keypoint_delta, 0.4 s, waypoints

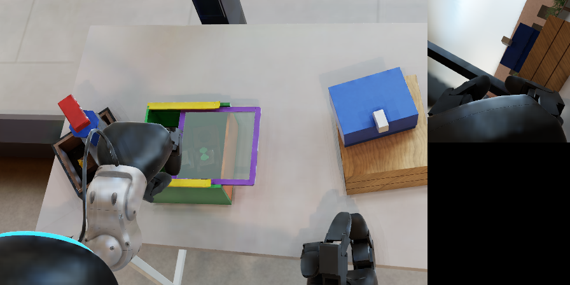R -5 768 244, 12 -35 93, 41 87 27, 20, tips -20 74 128, -20 98 122, -51 43 53. L -234 735 312, 10 99 0, 37 -3 93, 0, tips 18 80 120, 12 81 120, 47 33 51. Camera 854, -20 88 42, 97 23 0

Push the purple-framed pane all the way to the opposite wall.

R516500492494487494507494499t500500500i500500500 L572514518488502496484501498t500500500
